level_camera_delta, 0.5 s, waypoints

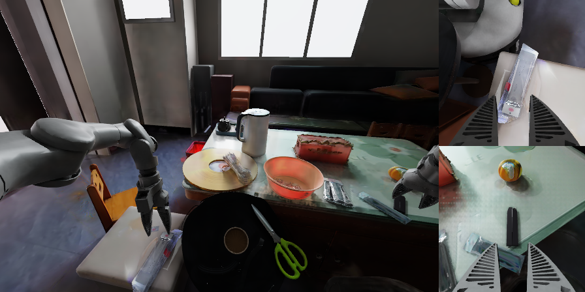R 673 457 474, 32 88 34, 73 0 -68, 59. L -232 602 459, 6 98 -21, -100 5 -6, 66. Base. Camera 531, 0 45 89, 100 0 0

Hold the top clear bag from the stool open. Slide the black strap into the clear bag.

R500500500500500500501 L501513511504527505499 B500500500
